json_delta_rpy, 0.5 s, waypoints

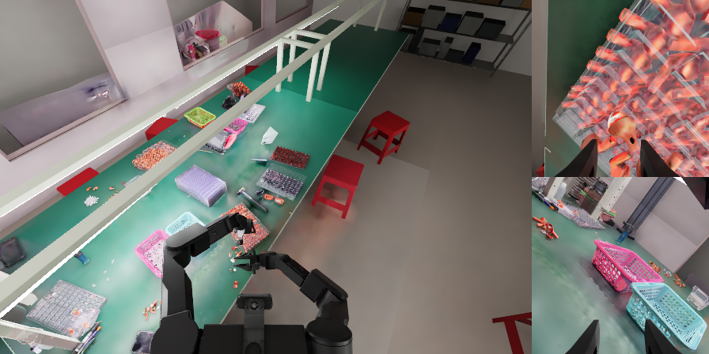R 370 105 114, -8 99 6, 81 3 59, 28. L 562 41 55, 8 -51 -85, 16 85 -50, 27. Camera -76 -22 1215, 66 -1 -75, 1 -100 1

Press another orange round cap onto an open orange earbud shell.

{"right": {"position": {"x": -9.7, "y": 0.6, "z": -7.8}, "rotation": {"roll": -14.5, "pitch": -8.6, "yaw": 9.6}}, "left": {"position": {"x": -1.9, "y": 4.8, "z": 28.4}, "rotation": {"roll": -0.5, "pitch": -0.2, "yaw": -0.6}, "grip": 0.28}}
